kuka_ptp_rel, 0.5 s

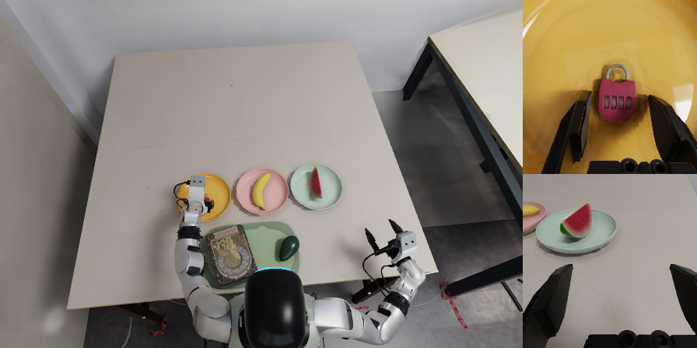R joints 10 -47 -33 25 40 1 61, 273 -364 120, 94 31 -13, 31 -95 1, 82. L joints -54 36 -23 48 -33 53 -14, 429 211 16, 59 -11 -80, -18 -98 0, 49. Camera -84 40 1076, 51 -3 -86, -4 -100 1

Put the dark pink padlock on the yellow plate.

R: GRIP(81.8)
L: PTP_REL {A1 6.08, A2 3.49, A3 4.27, A4 -13.12, A5 -4.03, A6 2.43, A7 4.07}
L: GRIP(58.6)
